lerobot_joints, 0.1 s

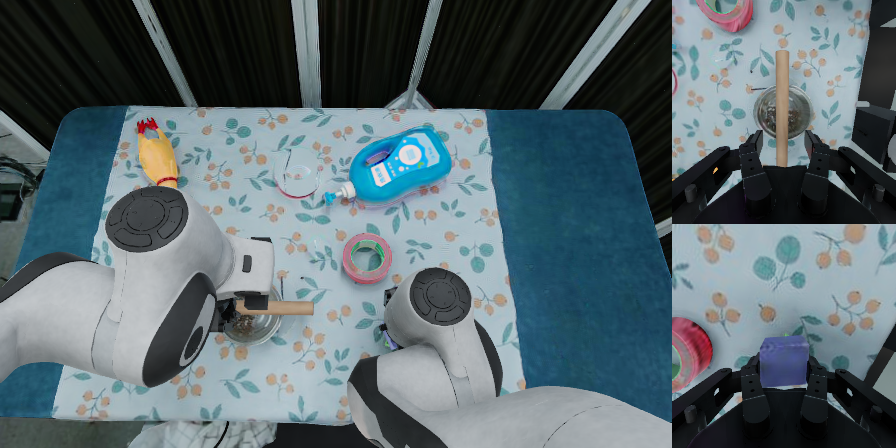R joints 7 -1 13 -163 1 163 45, 341 -129 63, 0 1 -100, -95 -32 0, 46. L joints -8 -19 -7 -156 -3 136 32, 372 152 192, 0 0 -100, -100 -2 0, 51. Camera 241 -16 844, 37 1 -93, 4 -100 0
{"right_j1.pos": 6.6, "right_j2.pos": -0.6, "right_j3.pos": 13.0, "right_j4.pos": -163.1, "right_j5.pos": 1.5, "right_j6.pos": 162.7, "right_j7.pos": 44.6, "right_grip.pos": 54, "left_j1.pos": -7.8, "left_j2.pos": -19.4, "left_j3.pos": -6.9, "left_j4.pos": -155.9, "left_j5.pos": -3.4, "left_j6.pos": 136.4, "left_j7.pos": 31.6, "left_grip.pos": 60}

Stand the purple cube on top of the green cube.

{"right_j1.pos": 6.6, "right_j2.pos": -0.3, "right_j3.pos": 13.0, "right_j4.pos": -164.4, "right_j5.pos": 0.1, "right_j6.pos": 164.0, "right_j7.pos": 47.0, "right_grip.pos": 8, "left_j1.pos": -7.8, "left_j2.pos": -19.4, "left_j3.pos": -6.9, "left_j4.pos": -155.9, "left_j5.pos": -3.4, "left_j6.pos": 136.4, "left_j7.pos": 31.6, "left_grip.pos": 60}
